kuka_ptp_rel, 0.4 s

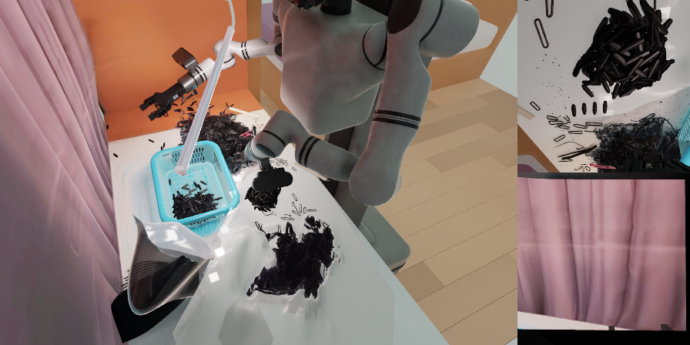R joints -12 118 -70 -72 -76 -46 80, 417 -338 132, 92 23 -30, 24 -97 0, 62. L joints -26 -104 136 99 118 55 -314, 190 -56 80, -5 -65 -76, 99 -12 4, 13. Camera 432 568 707, -29 -63 -72, -91 41 1

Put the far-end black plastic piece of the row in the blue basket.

L: PTP_REL {A1 7.46, A2 -4.32, A3 5.02, A4 -4.99, A5 3.63, A6 -2.50, A7 7.42}
L: GRIP(12.2)
